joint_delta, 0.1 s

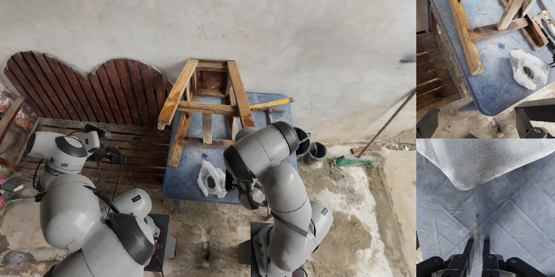R joints 47 38 -21 -159 -27 191 -33, 264 -194 14, -1 -16 -99, 100 -1 -1, 14. L joints 41 -43 1 -169 -35 113 81, 274 380 360, 28 -49 -83, -42 -83 35, 88. Camera -90 3 1292, 45 2 -89, 8 -100 2

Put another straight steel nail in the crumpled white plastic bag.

R516507497498512510513490
